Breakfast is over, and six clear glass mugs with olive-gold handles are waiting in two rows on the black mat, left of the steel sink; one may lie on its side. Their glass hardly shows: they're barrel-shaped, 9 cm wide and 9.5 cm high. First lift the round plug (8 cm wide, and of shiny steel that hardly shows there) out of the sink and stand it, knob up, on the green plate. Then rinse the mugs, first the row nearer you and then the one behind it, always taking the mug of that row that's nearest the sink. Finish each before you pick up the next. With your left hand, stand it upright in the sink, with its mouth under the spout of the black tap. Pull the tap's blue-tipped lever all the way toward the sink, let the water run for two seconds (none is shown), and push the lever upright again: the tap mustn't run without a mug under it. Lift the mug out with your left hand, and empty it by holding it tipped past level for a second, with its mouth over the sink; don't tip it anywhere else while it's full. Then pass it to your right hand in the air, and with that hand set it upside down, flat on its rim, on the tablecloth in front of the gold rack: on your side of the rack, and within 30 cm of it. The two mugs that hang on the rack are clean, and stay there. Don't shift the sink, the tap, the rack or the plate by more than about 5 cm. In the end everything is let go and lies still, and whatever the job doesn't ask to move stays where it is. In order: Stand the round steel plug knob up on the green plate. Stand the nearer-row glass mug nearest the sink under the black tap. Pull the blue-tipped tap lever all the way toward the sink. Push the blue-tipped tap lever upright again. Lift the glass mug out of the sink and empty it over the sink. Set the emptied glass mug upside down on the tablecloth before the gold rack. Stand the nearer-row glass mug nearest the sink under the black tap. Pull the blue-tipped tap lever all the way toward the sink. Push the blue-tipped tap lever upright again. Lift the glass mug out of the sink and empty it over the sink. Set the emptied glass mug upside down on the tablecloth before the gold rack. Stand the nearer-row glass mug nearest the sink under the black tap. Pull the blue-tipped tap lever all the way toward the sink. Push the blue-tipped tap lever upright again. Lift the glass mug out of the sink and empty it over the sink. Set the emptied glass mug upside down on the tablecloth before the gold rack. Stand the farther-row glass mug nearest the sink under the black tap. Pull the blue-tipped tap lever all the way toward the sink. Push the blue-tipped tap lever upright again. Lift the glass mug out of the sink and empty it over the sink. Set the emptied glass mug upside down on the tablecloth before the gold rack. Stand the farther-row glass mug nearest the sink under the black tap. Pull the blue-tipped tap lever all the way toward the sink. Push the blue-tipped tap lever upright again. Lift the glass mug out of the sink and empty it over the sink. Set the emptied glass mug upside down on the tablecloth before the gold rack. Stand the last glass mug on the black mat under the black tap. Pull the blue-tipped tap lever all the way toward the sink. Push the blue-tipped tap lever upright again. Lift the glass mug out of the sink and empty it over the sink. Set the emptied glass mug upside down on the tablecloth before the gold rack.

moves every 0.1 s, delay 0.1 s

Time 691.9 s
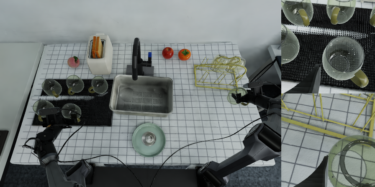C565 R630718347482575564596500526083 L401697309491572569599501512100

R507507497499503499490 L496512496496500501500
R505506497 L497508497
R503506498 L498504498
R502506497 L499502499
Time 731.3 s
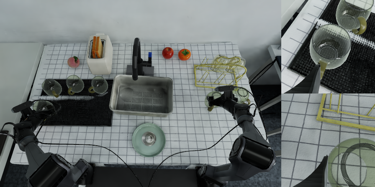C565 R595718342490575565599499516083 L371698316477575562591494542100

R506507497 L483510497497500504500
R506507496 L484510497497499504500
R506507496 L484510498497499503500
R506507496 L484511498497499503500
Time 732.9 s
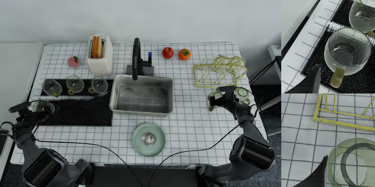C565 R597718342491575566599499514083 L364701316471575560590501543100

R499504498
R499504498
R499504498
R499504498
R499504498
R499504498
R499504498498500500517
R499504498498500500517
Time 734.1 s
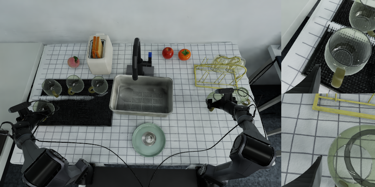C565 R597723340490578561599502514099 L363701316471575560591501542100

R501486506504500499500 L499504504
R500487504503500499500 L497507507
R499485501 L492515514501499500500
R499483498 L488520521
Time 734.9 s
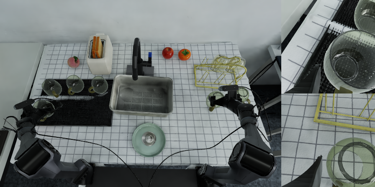C565 R597711340491575565599501513099 L360712324472575559590500543100

R493464490496504509500 L493510512
R491466490495506511500 L495506508
R487472492494507514500 L497503505
R485476494493508516500 L498501503
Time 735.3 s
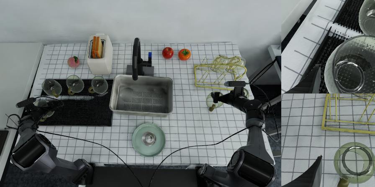C565 R595699338486575564599511508099 L358716328471575560590500543100

R481480497492509516500 L499499502500499501460
R478483499492509517500 L499499502500499501460
R474486502491508517500 L500499501500499500460
R472489504491507517500 L500499501500499501460
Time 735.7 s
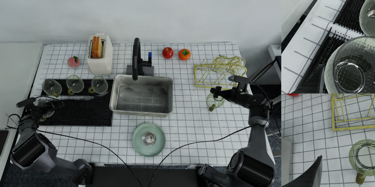C565 R590691338479576561595529495099 L357716328471575560590501544090

R471492506491507517500 L499496501500499501460
R470497507490507517500 L499493501
R468499508490507517460 L503485500501501501490
R467500509489507517460 L507476499502502501490
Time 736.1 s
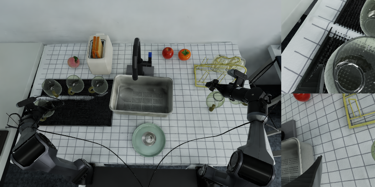C565 R581686341471576558587546484091 L357716328470575559590501544090

R468500509490506517460 L517467497503504502490
R470499508490506516474 L525459496504505502490
R476500506492504513487 L525465496503505501490
R477500506493504512500 L530471496502506500490
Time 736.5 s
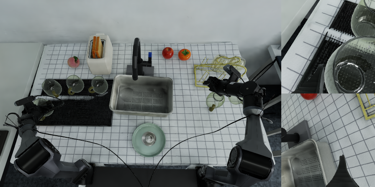C565 R572684344463575554577558473040 L361708327471574561591502541090

R477500506493504512500 L535474495502506500490
R476499507493504512500 L540473495502506501490
R475499507493504512500 L542475497502506501490
R475499507493504512500 L543477499503506500490
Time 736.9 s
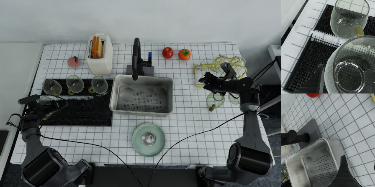C565 R566683347457573553567565465039 L373700325476573564594502534090

R476499506493505512500 L543479500503506500490
R482500504494503509500 L530484499502504500490
R483500504494503509500 L530485501503504500490
R481499505494503510500 L533484503504505501490
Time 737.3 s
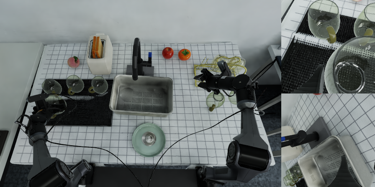C565 R560681349452571552558570458039 L385696325481573566596501527090

R478499506493503511500 L540482504504506501490
R482500505494502509500 L527485503504504501490
R482500505494502509500 L526485504504504500490
R481500505494503510500 L531484505505505500490
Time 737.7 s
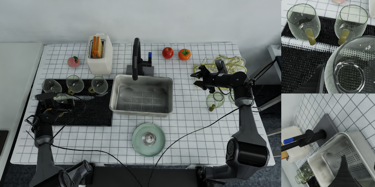C565 R556680351448569551549573452039 L397693326486572568598500520090

R479499506493504511500 L539482507506506500490
R483500504495502508500 L527485504505504500490
R483500505495502509500 L526484505506503501490
R482500506494503510500 L529482507507504501490
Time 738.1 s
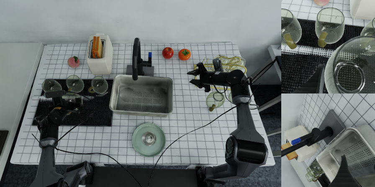C565 R551678353444566550539575446039 L408690327493571570599498512090

R479499508493503511500 L537480509508506500490
R484500506494502508500 L525482507508504500490
R484500506494502508500 L525480508509504500490
R482500506494503510500 L530478510509505500490
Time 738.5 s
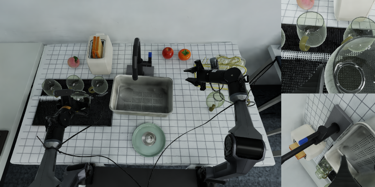C565 R547677355440563550530575441039 L419689328499569572600498504090

R479499507493503511500 L537477511510507499490
R484500505494502509500 L526478509509505499490
R485500507495502509500 L527475510510505499490
R484500508494503510500 L531473512511506498490
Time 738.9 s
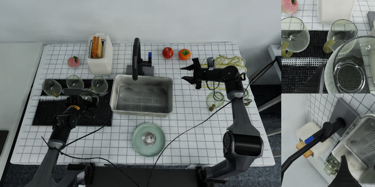C565 R542676357436559549520574436039 L430687329505568573600497496090

R481500509493503511500 L538472513512508498490
R485501507495502508500 L528475512511505498490
R485501508495503508500 L530477512510506498490
R484501510494503509500 L534478513509507498490
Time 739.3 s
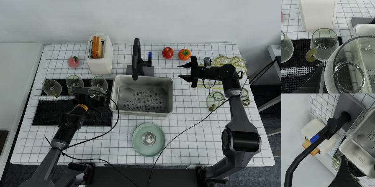C565 R538675360433556549511572432039 L440684330512564576599496488090

R483500512494504511500 L541477514510509497490
R487501510495503509500 L530479512509506497490
R487501510495504509500 L531483513509506497490
R485501512494504510500 L535486514508507497490
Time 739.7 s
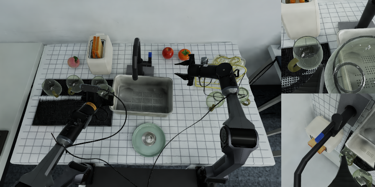C565 R535675363429552548501569428039 L451683332518561577598495480090

R484500514494504511500 L542488516508509497490
R483501514493504512500 L542494516507510497490
R484501515493505512500 L541501516506510497490
R484501515493505512500 L539506516504510498490
